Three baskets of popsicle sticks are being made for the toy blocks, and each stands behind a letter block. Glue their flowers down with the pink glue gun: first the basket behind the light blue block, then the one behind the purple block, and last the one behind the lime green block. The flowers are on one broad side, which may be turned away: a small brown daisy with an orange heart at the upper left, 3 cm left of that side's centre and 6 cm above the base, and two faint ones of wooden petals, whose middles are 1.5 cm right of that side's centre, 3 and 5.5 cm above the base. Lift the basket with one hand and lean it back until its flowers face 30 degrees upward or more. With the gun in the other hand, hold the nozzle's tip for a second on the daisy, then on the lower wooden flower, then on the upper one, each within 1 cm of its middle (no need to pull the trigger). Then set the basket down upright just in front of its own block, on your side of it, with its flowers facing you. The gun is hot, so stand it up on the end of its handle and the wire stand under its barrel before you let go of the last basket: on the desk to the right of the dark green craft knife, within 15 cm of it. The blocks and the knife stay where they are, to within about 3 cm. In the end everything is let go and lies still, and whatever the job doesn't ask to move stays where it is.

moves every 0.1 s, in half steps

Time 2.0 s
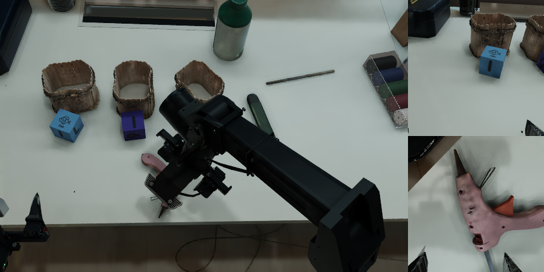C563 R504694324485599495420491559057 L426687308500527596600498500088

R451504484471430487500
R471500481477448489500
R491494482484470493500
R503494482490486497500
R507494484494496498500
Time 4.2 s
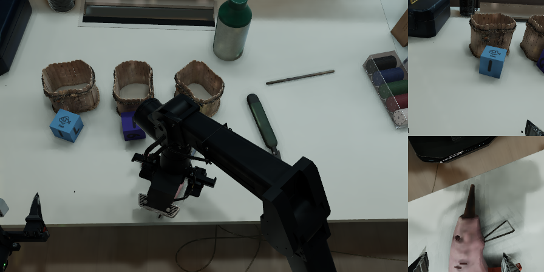C563 R499708320495597478405502532056 L426687308500527596600498500088

R496532500
R496524500
R496518498
R498512500502500500460
R498508500500500500460
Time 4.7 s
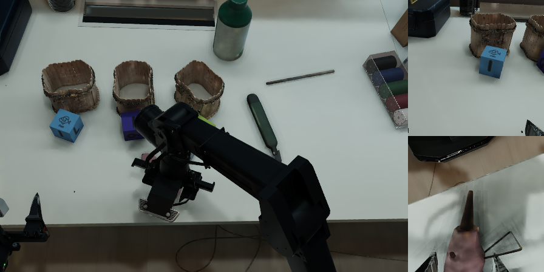C563 R498711319494598479405501531034 L426687308500527596600498500088

R500506500500502500460
R502506502500502500475
R502506502500502500475
R502506502500502498476
R500504502
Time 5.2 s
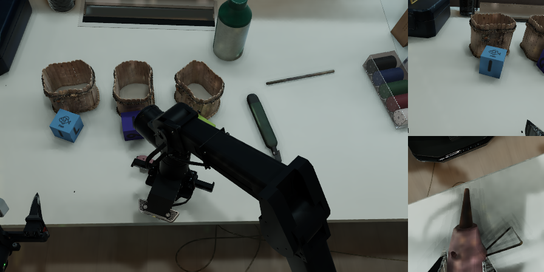C563 R498711319494598479405501531026 L426687308500527596600498500088

R502504502
R502504500
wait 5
R502488500
R502474500
R502454502504520500490
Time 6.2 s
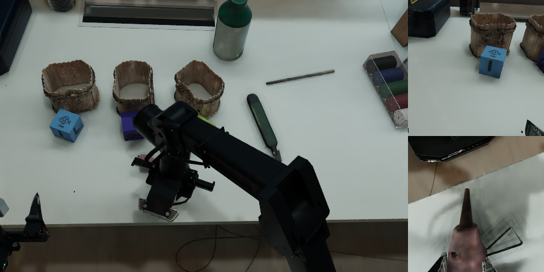C563 R499710319495598479406502533026 L426687308500527596600498500088

R500440502510540503490
R502442506516566505490
R502452508518584509490
R499460510517596513490
R495460514517600517490
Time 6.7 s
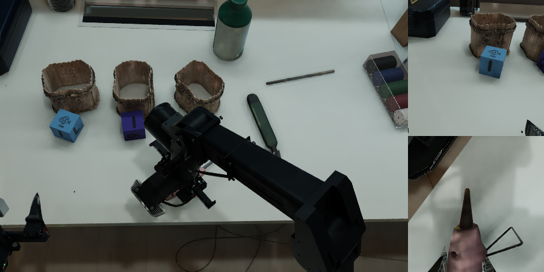C563 R502701320487599495439495579026 L426687308500527596600498500088

R493458516515600525490
R495458516513600529490
R495458516508600534490
R495456518508598538490
R495456518504596542490
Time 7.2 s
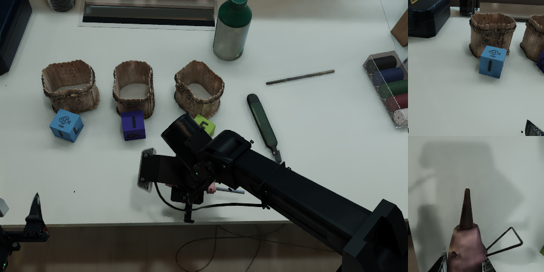C563 R504696321474595518514485598026 L426687308500527596600498500088

R493454518504596548490
R493454518499594554490
R493452518499594558490
R493452520495590562490
R495452520495588566490
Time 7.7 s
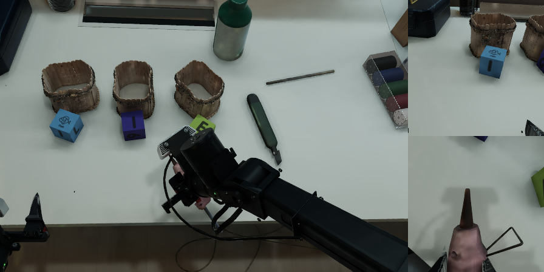C563 R506690322463584540579506561026 L426687308500527596600498500088

R495454520492584570490
R495456520492582574490
R493460518490576578490
R493460518488572579490
R495458520488568583490 L520492501502510500500
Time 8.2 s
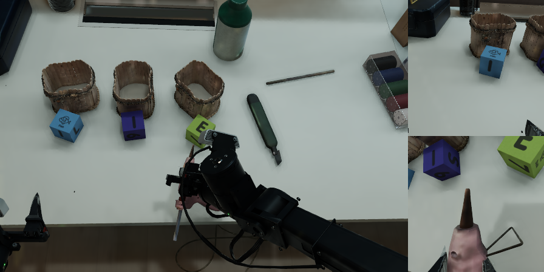C563 R507688323455568558584554503026 L426687308501527596600498500088

R495456520488566587490 L542484500506520502500
R495456518485562591490 L580468502512540503494
R495454518483560595490 L606450503518554505494
R497452518483556597490 L622440502524564505491
R499452518483552599490 L626434502528566503494
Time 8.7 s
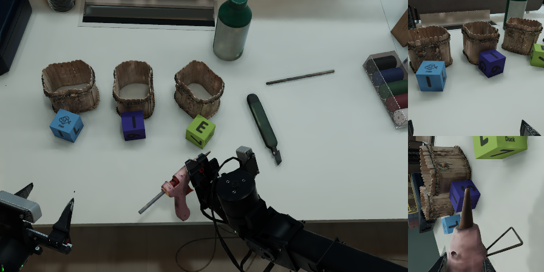C563 R508686325450548572526588460026 L448682308537521591593501462079

R499450516483546603490 L628432500530566502492
R499450516483542605490 L630428501532566500495
R499452514481538607490 L626426498534564498493
R501452514480534609490 L624426496534564498495
R501452512480528611490 L596438497530550498495
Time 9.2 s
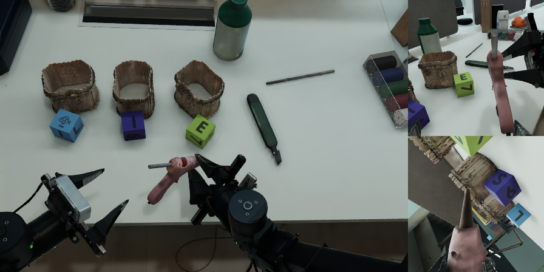C563 R509682327449525582448568448025 L476671309577508563562512423068

R503450510482526611490 L570452496524536497500
R502452508489518592490 L534472496514518497500
R502454506494512570490 L512482495508508498500
R500460504500506542490 L502488498506504498500
R498468502505502522490 L502492498
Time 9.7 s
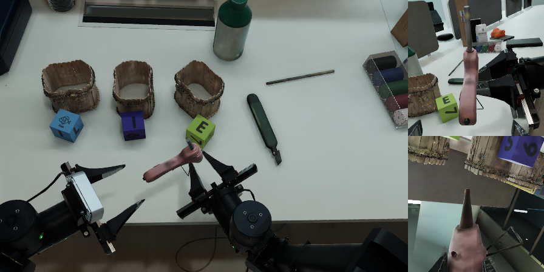C563 R510679329452510587417528451025 L483667308584503554553517417067

R498474500505500512490 L502492498
R498474500506500508490 L502492498
R498474500508500508490 L502494498
R498474500508500506490 L500496500
R498478500506500506490
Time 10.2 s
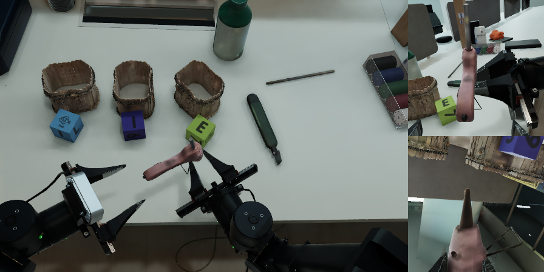C563 R510677329452507587416526452025 L483666308584502553552518417067

R498488500
R498490502
R500492502
hold
hold
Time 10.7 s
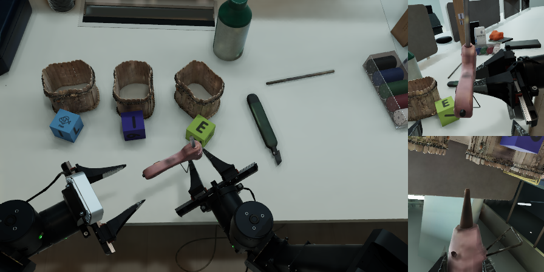C563 R510676329452505587416525452025 L483666308585502553552518417067

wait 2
L510502508504500498500
L519506517508500496500
L533506530512498495500
L542502538518498493500
L540494536514496493500
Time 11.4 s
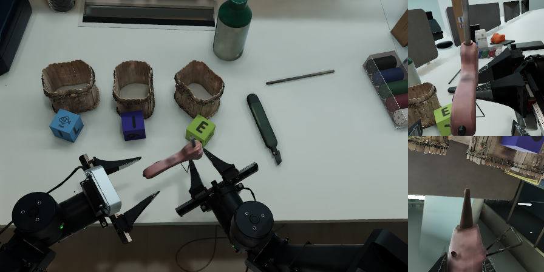C563 R510676329452505588416525452025 L490669314585497553552522417067

L537488530510498495500
L527488521506498496500
L519498515
L510500506500498500460
L504500502500498500460
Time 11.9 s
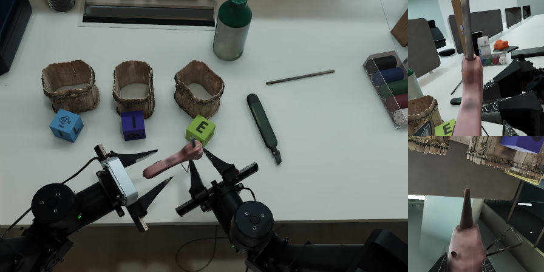C563 R510676329452505588416525452025 L496668318585494553553524419043

L500502500500498502460
L500502502498498502467
L500504502498498500479
L498504502498498500483
L498502504498498500483
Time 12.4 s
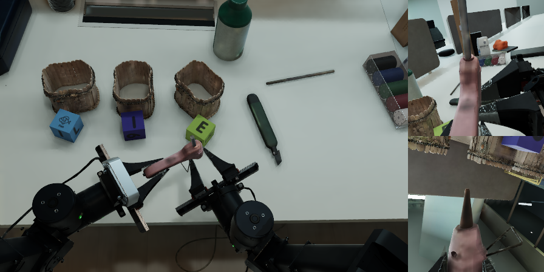C563 R510675329452505588416525452025 L496668318585494553553524418019

L498502502498498500483
hold
L498502502
L498502502
hold
R500502498500498500537
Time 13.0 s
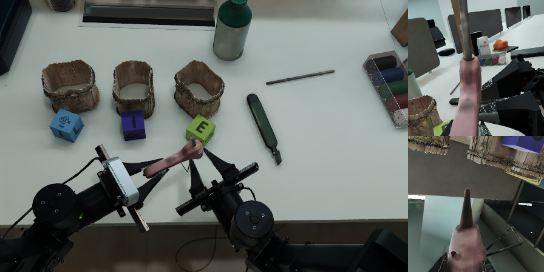C563 R510675329452505588416525452029 L496668318584494553553523419018

R500502498500498500537
R505500488500498500530
R511504479500500498510 L504492496506504500490
R517502471507486488500 L504490494516504507490
R524498469515474481500 L504490494525502515490
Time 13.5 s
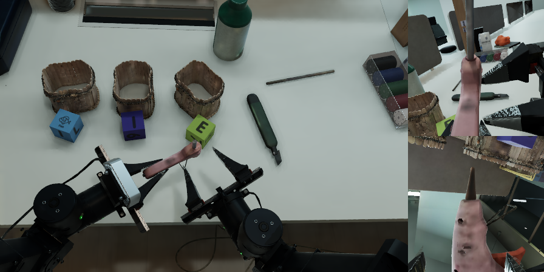C563 R512674324447503585419528448062 L496669318584496554553528420018

R515492475530458467500 L504488494543500528490
R507492480542448456500 L504490494556498537490
R503486482555448451500 L506494492568498545490
R501488482563452447500 L508494490572498550490
R501488482567464443500 L508494492575498552490
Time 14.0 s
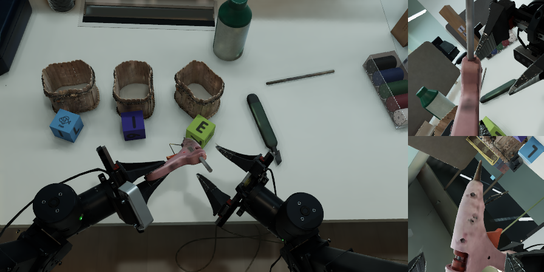C563 R515670321421498561456570445062 L496668317585498553536575445018

R499486480571474442500 L508494494577496554490
R499488478571490442500 L506496492575496554490
R501494476569500441500 L506496492573496552490
R501500482555506451500 L506498494558498541490
R503506490540508462500 L504496496543498530490
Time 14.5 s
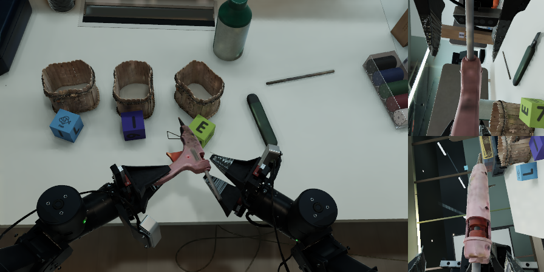C563 R515665316416501554493599488062 L497668315584503554502600492018

R502510498519506477500 L502496500523498515490
R502510502507504488500 L502494500510500504490
R502510504 L502494500
R502506504 L502494500
R502504504 L502494500
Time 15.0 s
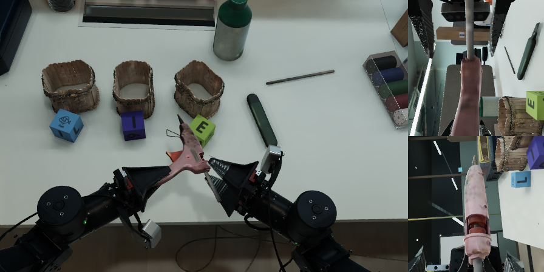C563 R515666315417503556500600494062 L497668315584503554497600498018

R502504504 L502494500
R502504502 L502496500
hold
hold
hold
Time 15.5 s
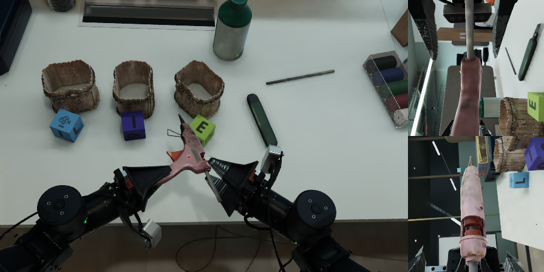C563 R515667315417504556501600493062 L498667315584503554497600499018

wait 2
R488504509504498502495
R477508521506498504495
R460502532510500506493
R448492537512500507500
R456490532508500504500
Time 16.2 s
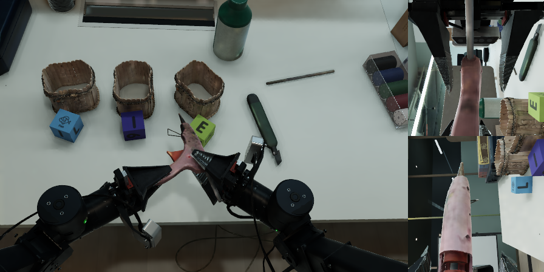C563 R508669322417501555499600496053 L498667315584503554498600499018

R469490522
R485492511502500502460
R494496504502500502460
R498498500502500502462
R498500498500500500480
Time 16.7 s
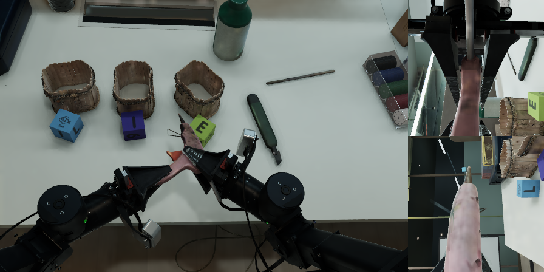C563 R505668324417500556498600498021 L498667315584503554497600499018

R498500498500500500480
R498500498500500500480
L500498498500500500540
L498498498500500500540
L485502489500500500540
L473512483498500502525
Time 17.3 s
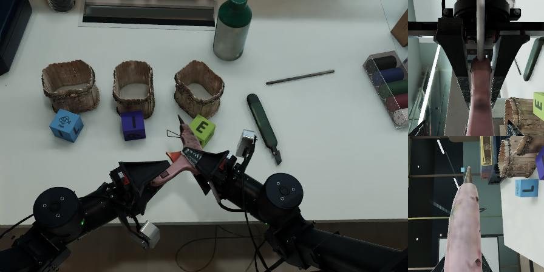C563 R504669324417500556499600497021 L496665314584500554499600501063

L451512470494500504511
L434512463492498504500
R500490498507498488490 L429522486468490500500
R500482496513498475490 L431532515446484497500
R497472490525492449490 L434540545422472492493
